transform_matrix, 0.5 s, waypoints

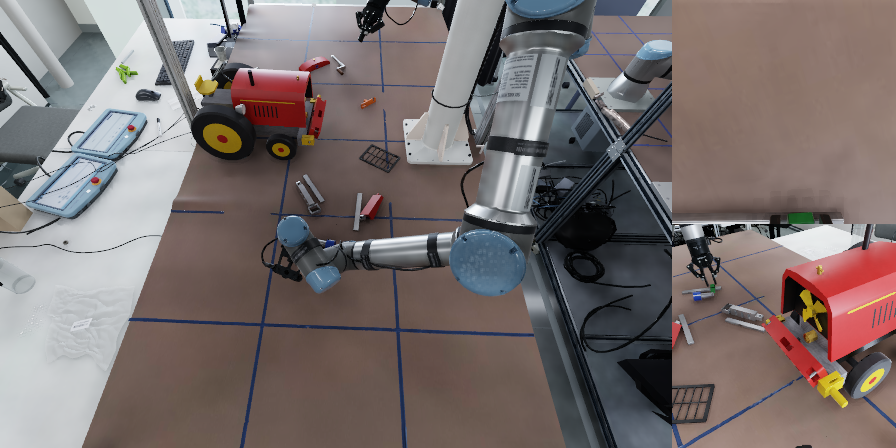R 325 -241 309, 43 61 -67, 82 -58 0, 0. L 497 580 29, 0 -30 -95, 94 -33 10, 29. Camera 375 1114 1009, 2 -56 -83, -100 -3 0
right matrix: 0.389 0.816 0.427 0.325 0.544 -0.577 0.608 -0.241 0.743 -0.004 -0.669 0.309; gripper: 0.000
left matrix: 0.347 0.938 0.000 0.497 0.895 -0.331 -0.298 0.580 -0.280 0.103 -0.955 0.029; gripper: 0.029

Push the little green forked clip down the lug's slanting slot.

right matrix: 0.389 0.816 0.427 0.325 0.544 -0.578 0.608 -0.241 0.743 -0.004 -0.669 0.309
left matrix: 0.346 0.938 0.000 0.497 0.896 -0.330 -0.298 0.580 -0.280 0.103 -0.954 0.028; gripper: 0.000
